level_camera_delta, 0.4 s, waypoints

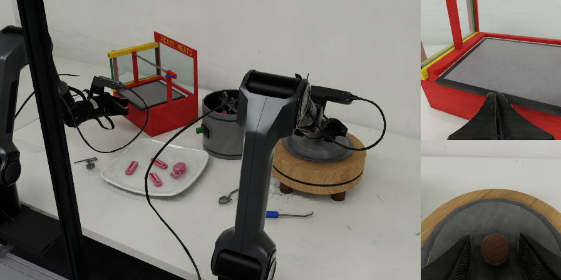R 266 568 1039, 35 57 75, 91 0 -42, 45. L -257 626 1322, 52 23 82, 84 2 -54, 0. Camera 711, 0 50 87, 100 0 0

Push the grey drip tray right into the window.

R491487478500501501501 L514499510474499515500
